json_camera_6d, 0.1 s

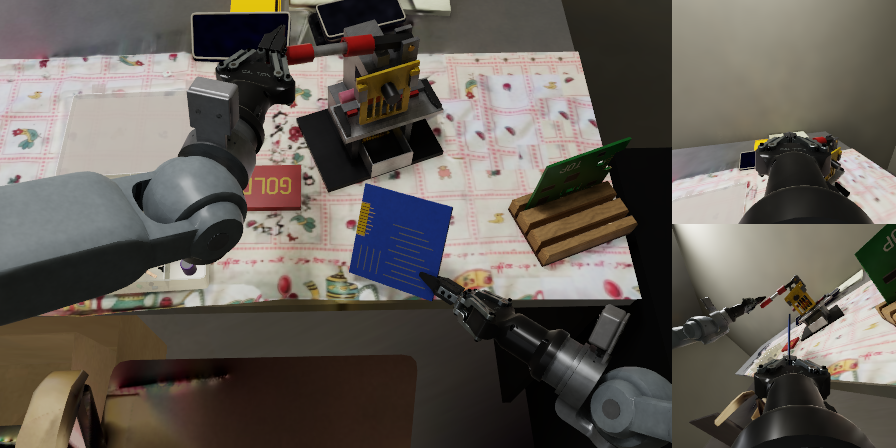R 120 70 878, -77 -49 40, 52 -11 85, 4. L -67 -237 810, 23 -76 61, 97 21 -11, 2. Camera 876, 0 -47 -88
{"right": {"position": [0.120, 0.070, 0.878], "rotation": [0.370, -0.864, -0.341, 0.517, -0.114, 0.849], "gripper": 0.004}, "left": {"position": [-0.067, -0.237, 0.810], "rotation": [0.042, -0.615, -0.787, 0.971, 0.210, -0.112], "gripper": 0.002}}

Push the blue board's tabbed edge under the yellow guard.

{"right": {"position": [0.124, 0.058, 0.875], "rotation": [0.293, -0.834, -0.468, 0.589, -0.228, 0.775], "gripper": 0.000}, "left": {"position": [-0.067, -0.237, 0.810], "rotation": [0.042, -0.615, -0.788, 0.971, 0.210, -0.113], "gripper": 0.003}}
